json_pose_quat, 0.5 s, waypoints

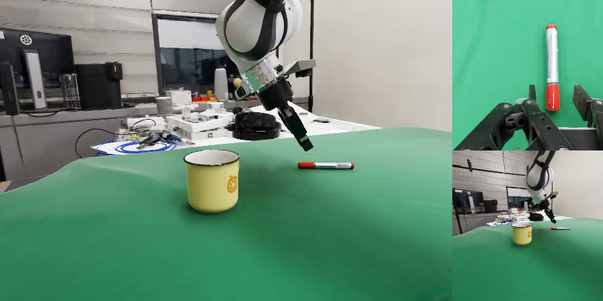R 607 50 63, -21 -49 -84, -92 40 0, 45. Camera 81 430 209, 92 -31 -25, -33 -94 -2
{"arm": {"position": [0.607, 0.050, 0.063], "rotation": [0.234, 0.527, -0.803, 0.155], "gripper": 0.045}}

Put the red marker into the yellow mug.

{"arm": {"position": [0.588, 0.021, 0.016], "rotation": [0.231, 0.526, -0.805, 0.151]}}
